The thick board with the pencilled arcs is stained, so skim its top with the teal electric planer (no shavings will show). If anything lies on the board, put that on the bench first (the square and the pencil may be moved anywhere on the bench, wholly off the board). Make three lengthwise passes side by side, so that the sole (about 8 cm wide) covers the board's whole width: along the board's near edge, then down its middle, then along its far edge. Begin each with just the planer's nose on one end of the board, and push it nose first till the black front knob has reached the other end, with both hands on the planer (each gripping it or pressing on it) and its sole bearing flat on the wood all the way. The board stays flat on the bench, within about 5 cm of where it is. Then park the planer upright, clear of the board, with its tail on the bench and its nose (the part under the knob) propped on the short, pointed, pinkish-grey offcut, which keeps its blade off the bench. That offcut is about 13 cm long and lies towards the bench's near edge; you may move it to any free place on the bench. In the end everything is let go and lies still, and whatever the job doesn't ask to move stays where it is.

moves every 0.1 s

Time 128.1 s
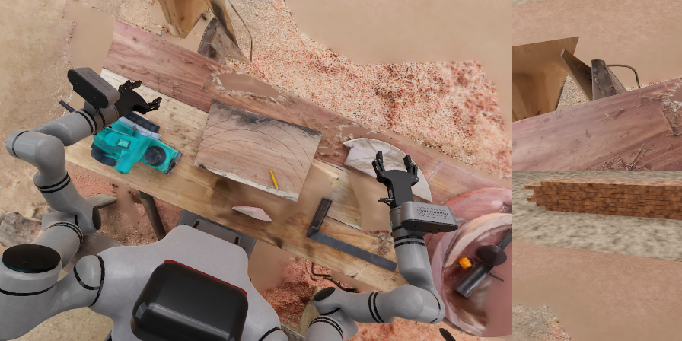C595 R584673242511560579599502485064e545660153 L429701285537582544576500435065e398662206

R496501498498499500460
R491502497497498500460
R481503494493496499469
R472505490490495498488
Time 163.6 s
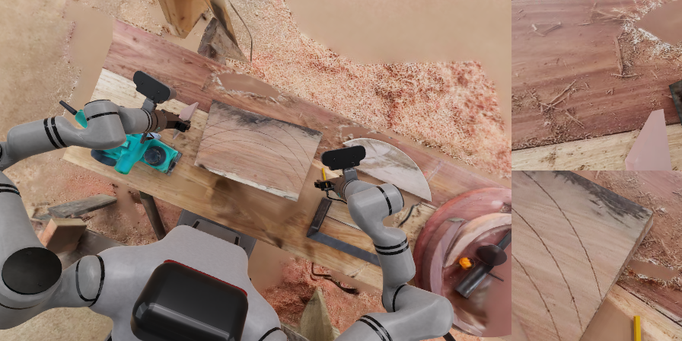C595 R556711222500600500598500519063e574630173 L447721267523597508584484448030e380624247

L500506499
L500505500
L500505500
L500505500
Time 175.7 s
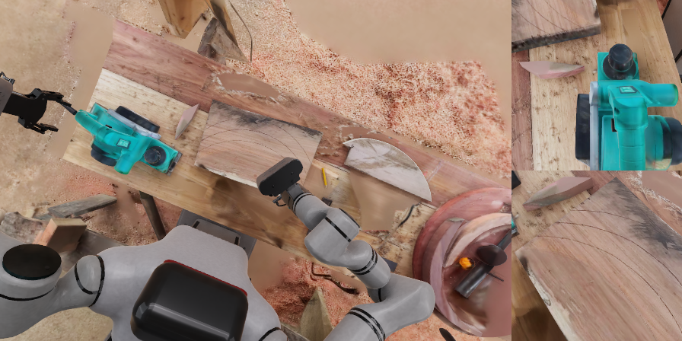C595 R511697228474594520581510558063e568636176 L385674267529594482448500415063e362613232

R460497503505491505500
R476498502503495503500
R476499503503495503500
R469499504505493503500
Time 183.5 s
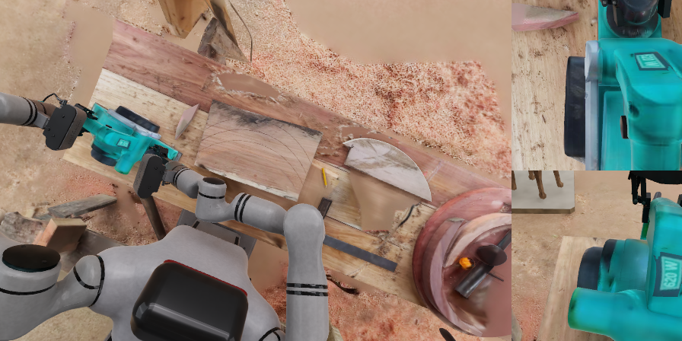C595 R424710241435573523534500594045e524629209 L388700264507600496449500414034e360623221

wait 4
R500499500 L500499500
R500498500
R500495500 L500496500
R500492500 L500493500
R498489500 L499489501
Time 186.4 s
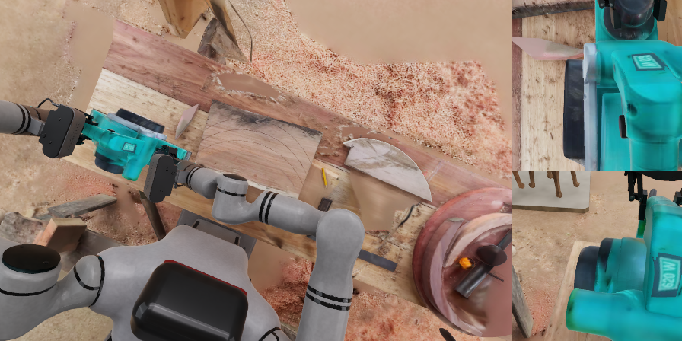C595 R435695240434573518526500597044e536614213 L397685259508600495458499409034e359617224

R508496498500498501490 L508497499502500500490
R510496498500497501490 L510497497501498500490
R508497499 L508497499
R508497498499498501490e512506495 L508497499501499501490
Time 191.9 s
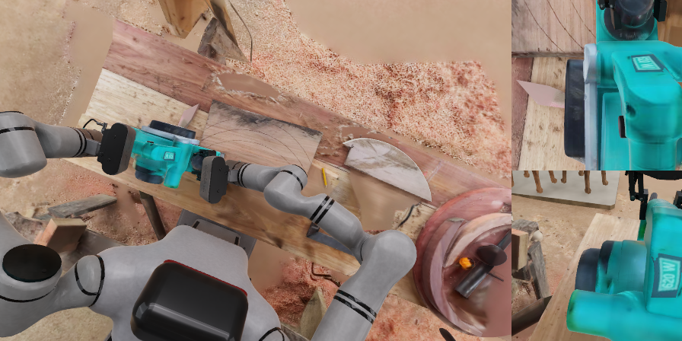C595 R460699236431572509512499599044e557624199 L419688249508600497471500404034e367623234

R510502494 L509501496
R510502494 L509501495
R510501494 L509500495
R510501494 L509500496
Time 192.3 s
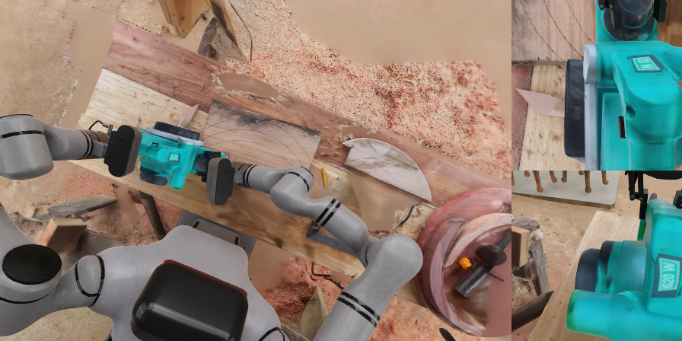C595 R463699235431572509512499599044e560624197 L423688248508600497471500404034e369623237

R510501494 L509500496
R509502494 L508500496
R509501494 L508500496e503497506
R509501494 L508501496e503496506
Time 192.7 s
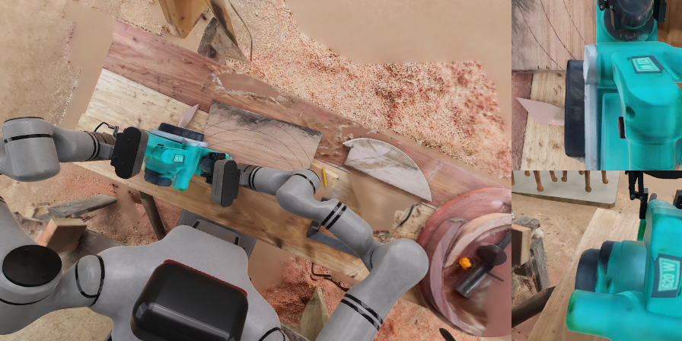C595 R466699234431572509512499599044e562624195 L426688247508600497471500404034e371623239

R510501495 L509500496
R509501495 L508500496
R509501494 L508500496
R509501494 L508500496
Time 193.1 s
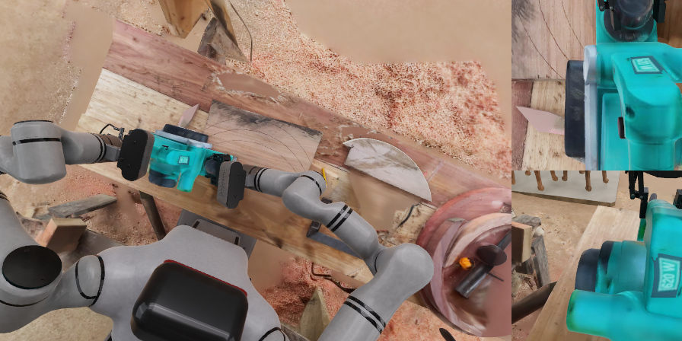C595 R469699233431572509512499599044e564624193 L429688247508600497471500404034e374623242

R509501495 L508500496
R509501495 L508501496
R508501494 L507501496
R508501494 L507500496
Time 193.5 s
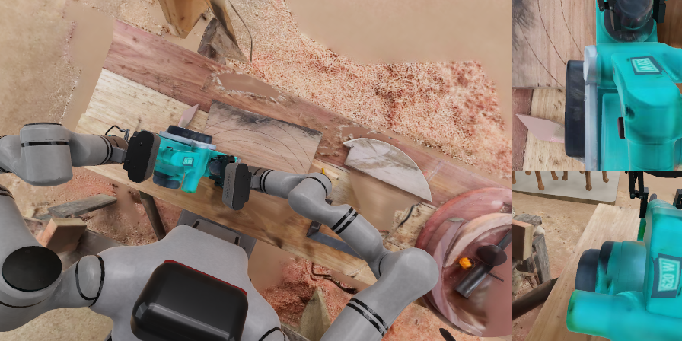C595 R472699232431572509512499599044e566624191 L432688246508600497470500404034e376624244

R508501495 L507500496
R508501495 L507501496
R508501495 L507501496e504496505
R508501495 L507500496e504495506
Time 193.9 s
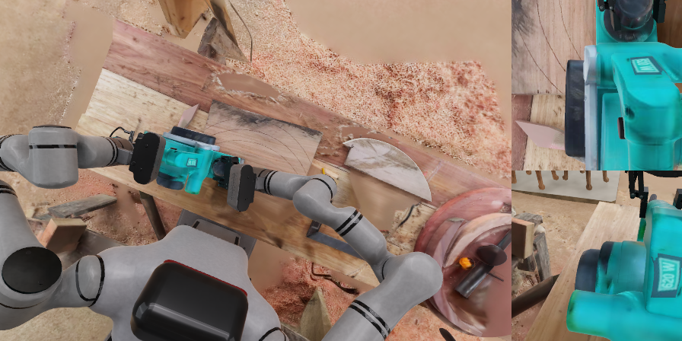C595 R474699232431572509512499599044e567624189 L434688245508600497471500404034e379623246

R508500495 L507500496
R508501494 L507500496
R508501495e503504493 L507500496
R508500495 L507500497
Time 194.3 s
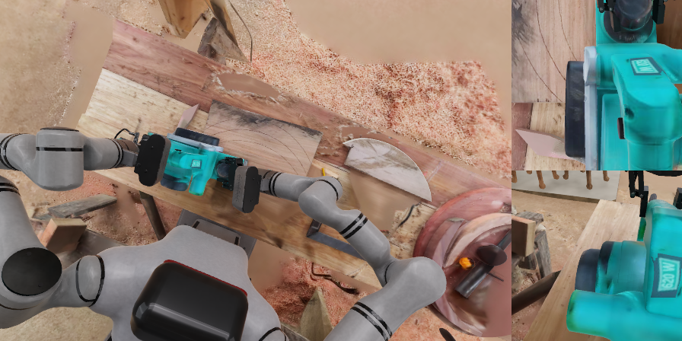C595 R477699231431572509512500599044e568624187 L437687244508600497470500404034e381623248

R508501495 L506501497
R508501495 L506501497
R508501495 L506501496500499500514
R508500495 L506501496
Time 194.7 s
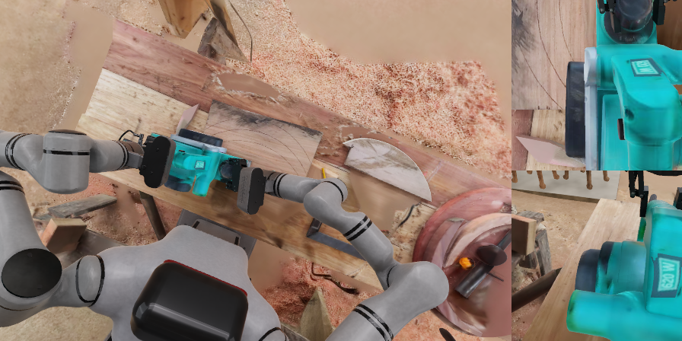C595 R479699230431572509512499599044e570624185 L440687243509600498471501404039e384623250

R508500494 L506501497500500500496
R509500494 L504502496499500501490e506496505
R509501495 L504502495499500501492e507496506
R510501495 L505502497
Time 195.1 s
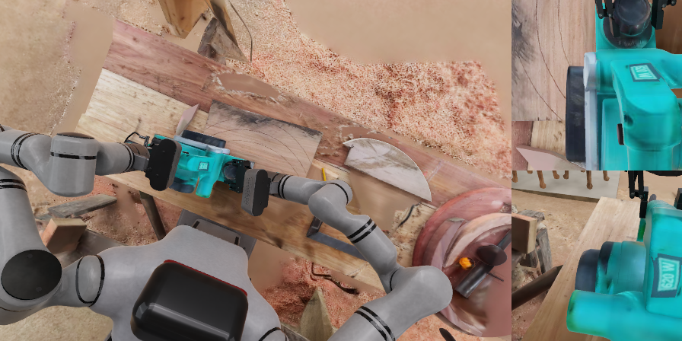C595 R482699229431572509512499599044e571624183 L443687242509600498470500405035e387623252

R510500494 L505502497
R511500494 L506502498
R511501494 L505502498
R511501494 L505502498
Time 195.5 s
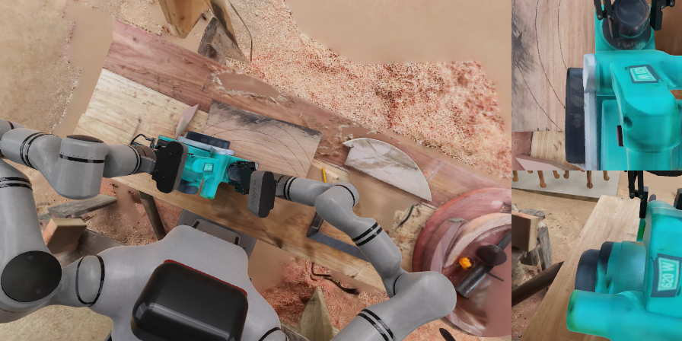C595 R485699228431572509512499599044e572624181 L446687241510600497470500405034e390623253

R511501494 L505502498
R511501494 L505503498
R508501495 L502503498
R508501495 L502502499
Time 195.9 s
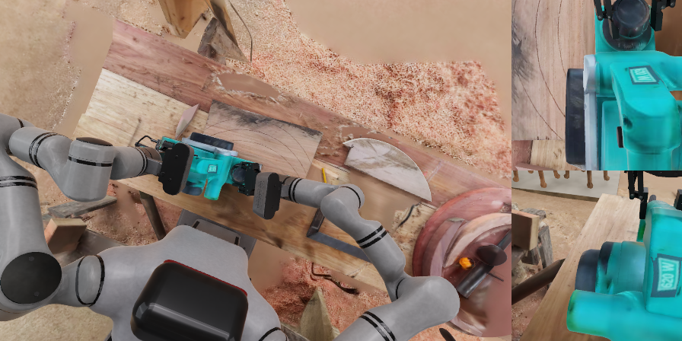C595 R488699227431572509512499599044e574624179 L449687240510599497470500405034e394623255

R509501495 L502502499
R509501494 L502502499
R508501495 L502503499e506496504
R508501495 L501503499e506496504
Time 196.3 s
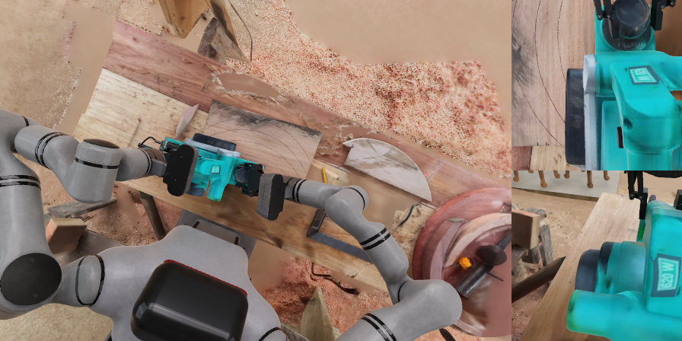C595 R490699227431572509512499599044e574623178 L451687240510600497470500405034e396623256

R508501495 L501502499
R507501495 L501502499
R507501495 L501502499
R507501495 L501502499
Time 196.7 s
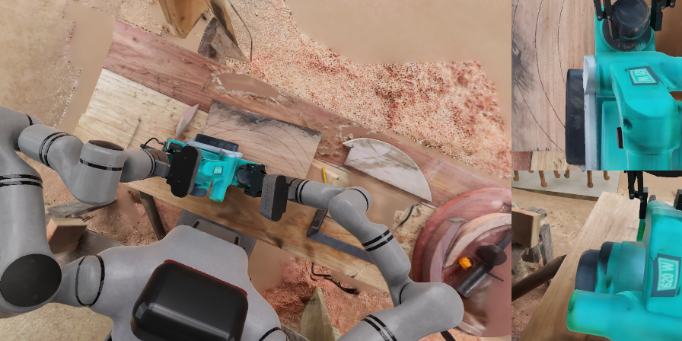C595 R491699226431572509512499599044e575623177 L453687239510599497470500405034e398622256

R507501495 L501503499
R507501495 L500503499
R506501495 L499503499
R506501495 L499503500
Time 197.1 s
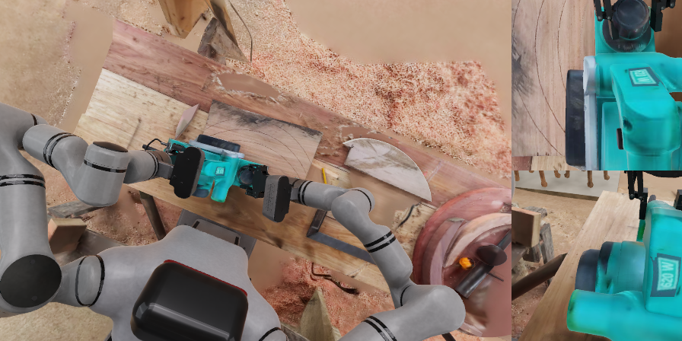C595 R493699226431572509512499599044e575623176 L454687239510599497470500405034e400623257

R507501495 L500503499
R508501495 L501502499
R508501495 L501502499
R506501495 L499503500
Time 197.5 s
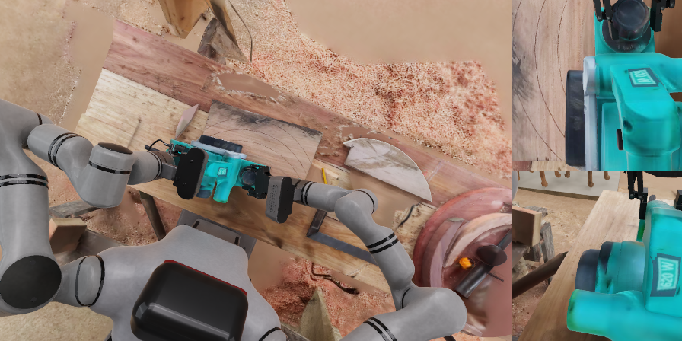C595 R494699225431572509512499599045e576623175 L456687238510599497470500405034e402623257

R504501496 L497503500
R503501496 L496503501
R503501496 L496503501
R503501496 L496503501
R503501496 L496503501
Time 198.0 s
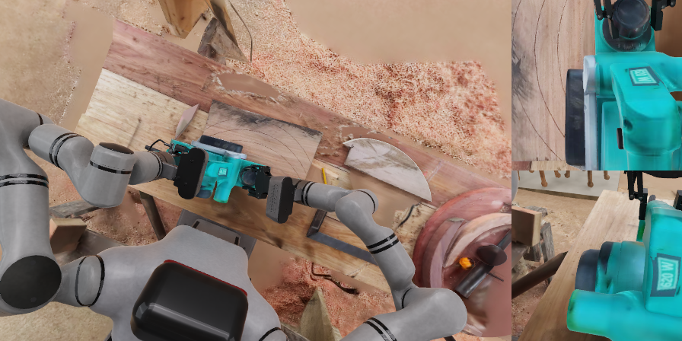C595 R494699225431572509512499599044e576623175 L456687238509600497470500405034e402623257

R503501496 L497502500
R503501496 L498501500
R503501496
R503501496
R503501496
R503501496
R503501496
R503501496
R503501496
R503501496
R507501495 L503500499
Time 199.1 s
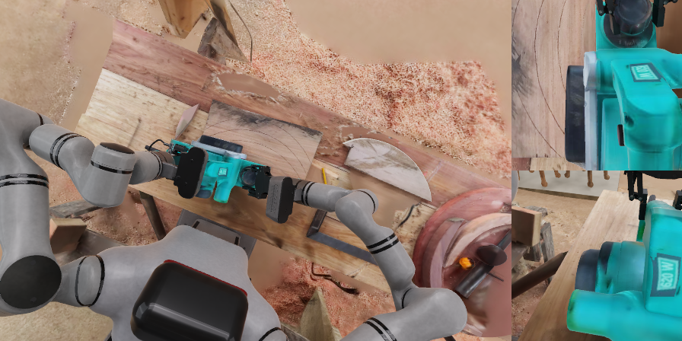C595 R495699225431572509512499599044e576623174 L455687238508600497471500404034e402623257

R510501494 L507500498
R512501494 L510500497
R512501494 L510499497
R512501494 L510499498
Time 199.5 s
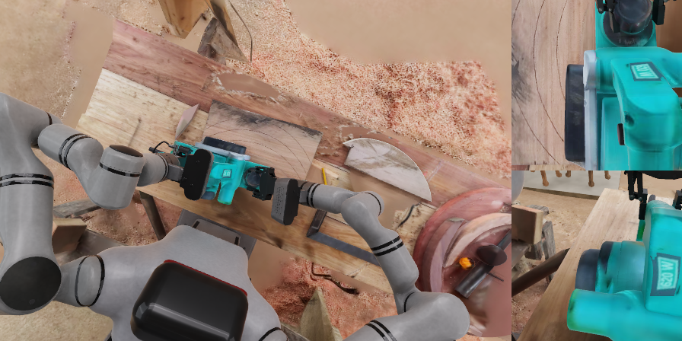C595 R498699224431572509512499599045e577623173 L458687237508600497471500404034e406623258

R512501494 L510499498
R512501494 L511500498
R513501494 L511500498
R513501494 L511500498
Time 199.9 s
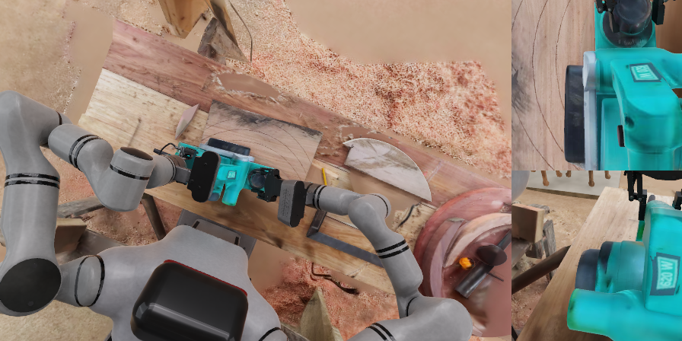C595 R501699223431572509512499599045e578622171 L461688236508600497471500404034e410623258

R512501494 L511499498
R512501494 L511499498
R513500494 L511499498
R513500494 L510499498
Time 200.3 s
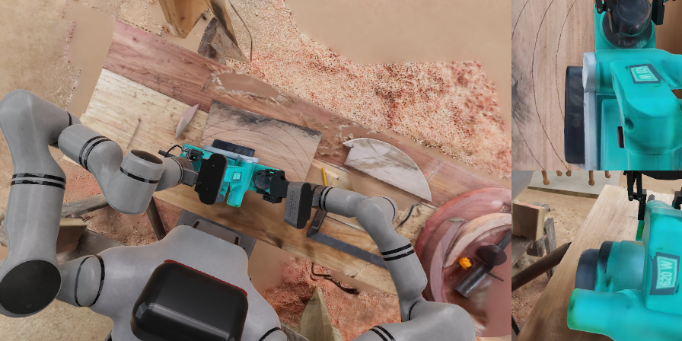C595 R505699222431572509512499599045e578622169 L465687235508600497471500404034e414623259

R512500494 L510500498
R512501494 L510500498
R512500494 L511500498e510495502
R512500494 L511499498e510495502
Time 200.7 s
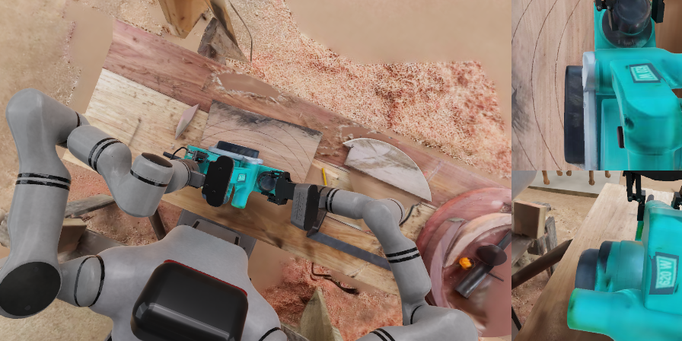C595 R508699221431572509512499599045e579621167 L468688234508600497471500404034e418623259

R512500494 L511499498
R511500494 L511499498
R511500493 L511499498
R512500493 L511499498
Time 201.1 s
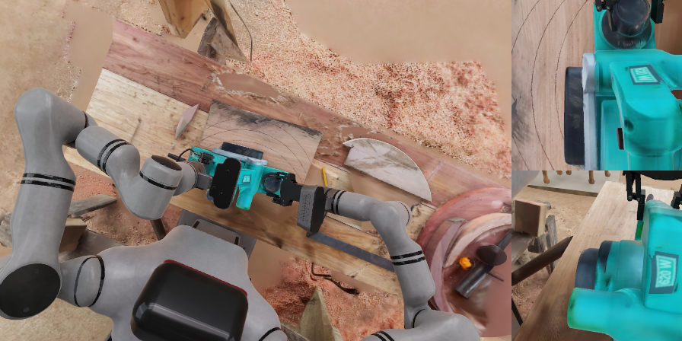C595 R512699220431572509512499599045e580620165 L472687233508600497471500404034e422622259

R512500493 L511500498
R511500494 L511500498
R511500494 L511499498
R512500493 L511499498
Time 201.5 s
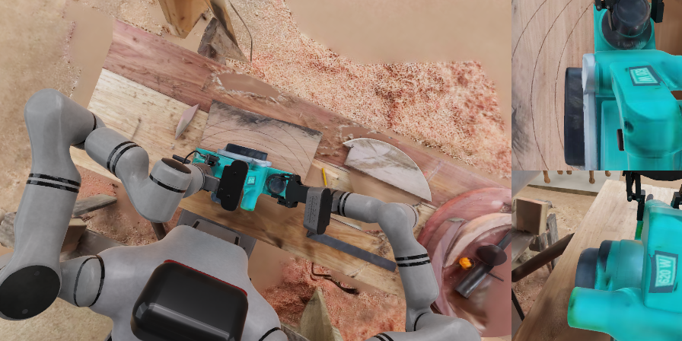C595 R515698219431572509512499599045e580620164 L475687232508600497471500404034e425622258

R512499493 L511499498
R511499493 L511499498
R511499494e500502495 L511500498
R511499494e500503496 L511500498
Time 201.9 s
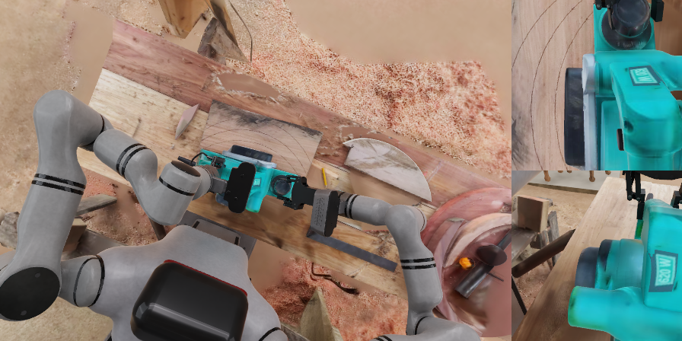C595 R519698218431572509512499599045e580620162 L478687231508600497471500404034e429622258

R510500494 L511500498
R509500494 L511499498
R511500493 L511499498
R512500493 L512499498
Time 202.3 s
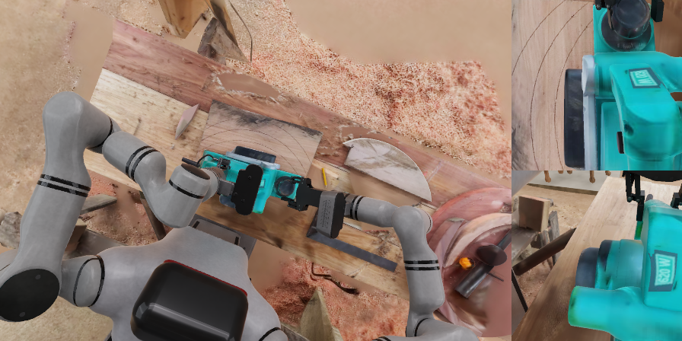C595 R522698217431572509512499599045e580620161 L482687230508600497471499404034e432621257

R512500493 L512499498
R511500493 L511499498
R511500493 L511500498
R512500493 L512500498
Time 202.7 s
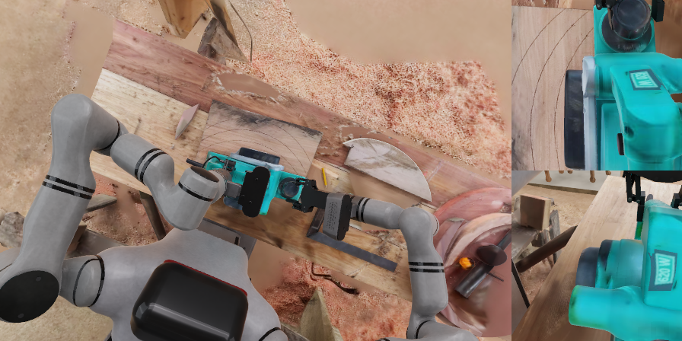C595 R525698216431572509512499599045e581620160 L485688229508600497471499404034e435621256

R512500493 L512499498
R512500493 L512499498
R512500493 L511499498
R512500494 L511499498
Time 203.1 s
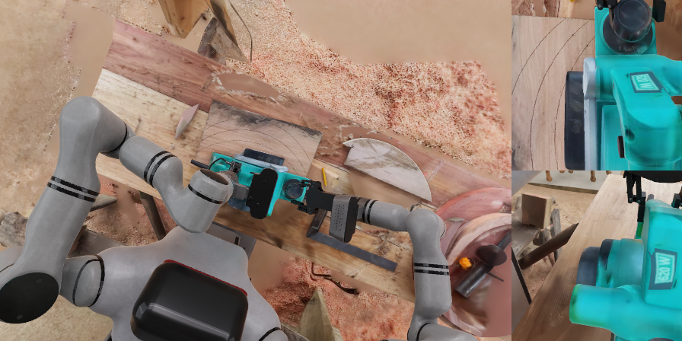C595 R529698215431572509512499599044e581619159 L489687228508600497471499404034e439620255

R512500494 L511499498
R512500494 L512500498
R512500494 L512500497
R512500493 L511499497
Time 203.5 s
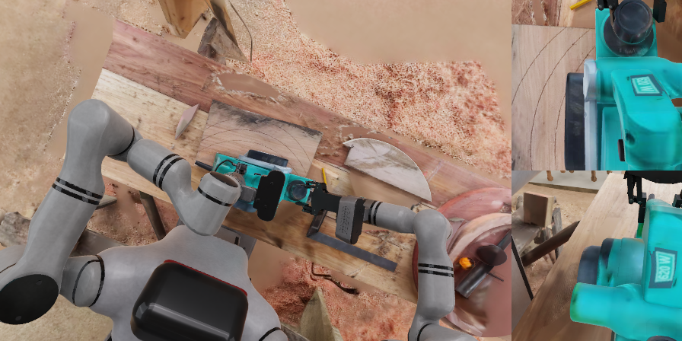C595 R532698214431572509511499599044e581619159 L492687227508600497471500404034e442620253

R512500493 L511499497
R513501494 L511499498
R513501494 L511499497
R512501494 L511499497
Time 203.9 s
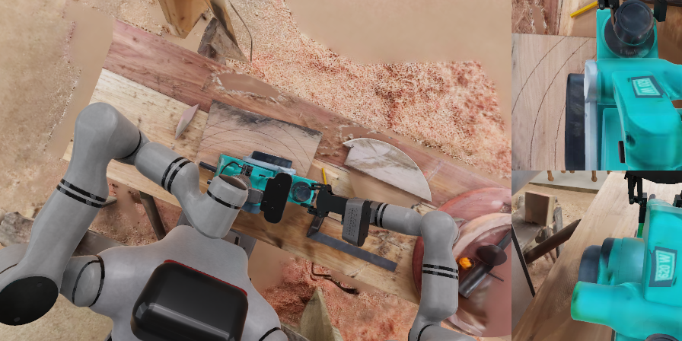C595 R535698213430571508511499599044e581619159 L495687226508600497471500404034e445619252

R512500494 L511499497
R510500495 L509499498
R510500495 L508499498
R509501495 L508500498
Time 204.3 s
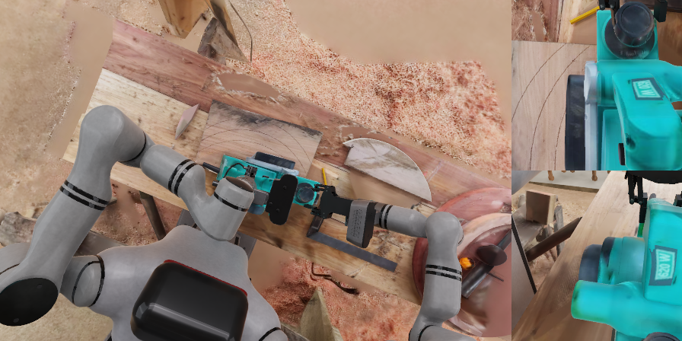C595 R538698212431572508511499599044e581619159 L498687225508600497471500404034e447619251

R509501495 L508499498
R509500496 L508499498
R509500496 L508499498
R509500496 L507499498
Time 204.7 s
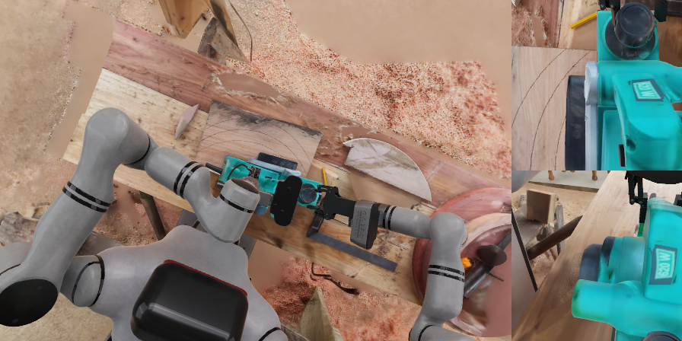C595 R540698211431572508511500599044e581619159 L500687224508600498471500404034e449618250

R508500496 L507499498
R508500496 L507499498
R508500496 L507499498
R509501496 L507499498
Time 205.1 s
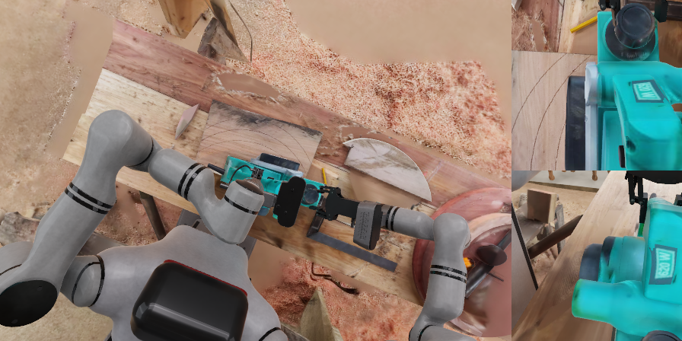C595 R541698211431571508511500599043e581619159 L501687224508600498471500404034e450618249

R509500496 L507500498
R507500496 L505500499
R506501496 L505499499
R507501496 L506499498
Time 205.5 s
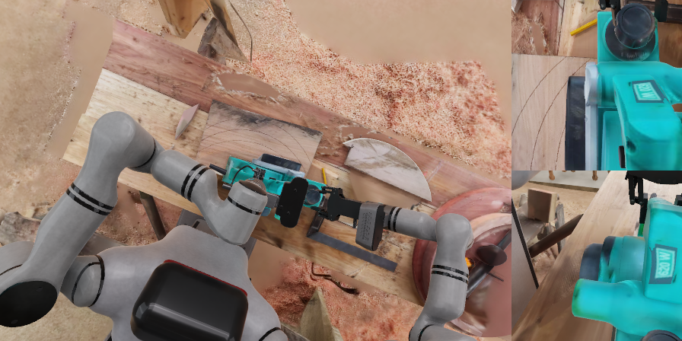C595 R542698210431571508511499599043e581619159 L503688224508600498471500404034e451618249

R509500496 L507499498
R508500496 L506499499
R506500497 L504499499
R504500497 L503499499e501495501
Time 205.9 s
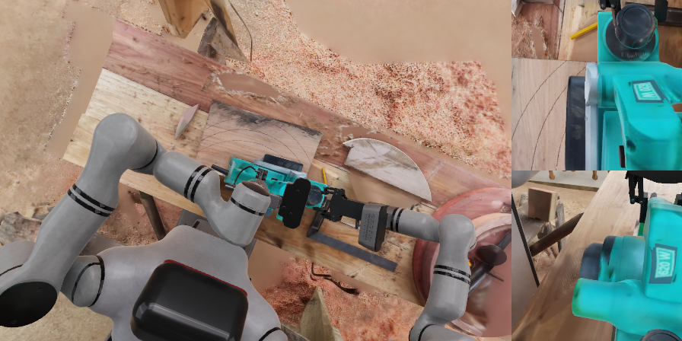C595 R544698210431572508511500599043e581619159 L504687223508600498471500404034e452617248

R504500497 L502499499e501495501
R503500497 L502499499
R503500498 L502499499
R503500498
R503500497
R503500497
